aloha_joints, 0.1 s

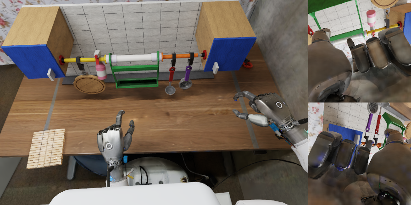R joints -100 -31 47 -112 -24 52 4, 372 -336 288, 51 55 -66, -81 6 -58, 34, tips -47 -143 241, -43 -185 240, -19 -147 138, 2 -149 134, 22 -156 126. L joints 89 24 43 -121 76 45 54, 366 74 229, 91 -14 -40, 41 55 73, 40, tips -75 143 227, -74 193 227, -35 155 128, -17 158 123, 1 165 116. Camera 19 -17 903, 52 -2 -85, -5 -100 0
[1.560, 0.424, 0.758, -2.117, 1.321, 0.790, 0.939, 0.43, -0.075, 0.143, 0.227, -0.074, 0.193, 0.227, -0.035, 0.155, 0.128, -0.017, 0.158, 0.123, 0.001, 0.165, 0.116, -1.753, -0.541, 0.813, -1.953, -0.427, 0.912, 0.076, 0.36, -0.047, -0.143, 0.241, -0.043, -0.185, 0.240, -0.019, -0.147, 0.138, 0.002, -0.149, 0.134, 0.022, -0.156, 0.126]

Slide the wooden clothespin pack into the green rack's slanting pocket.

[1.665, 0.458, 0.709, -2.183, 1.143, 0.705, 1.025, 0.45, -0.075, 0.143, 0.226, -0.074, 0.193, 0.227, -0.035, 0.155, 0.128, -0.017, 0.158, 0.123, 0.001, 0.165, 0.116, -1.753, -0.541, 0.813, -1.953, -0.427, 0.912, 0.076, 0.39, -0.047, -0.143, 0.241, -0.043, -0.185, 0.240, -0.019, -0.147, 0.138, 0.002, -0.150, 0.134, 0.022, -0.156, 0.126]
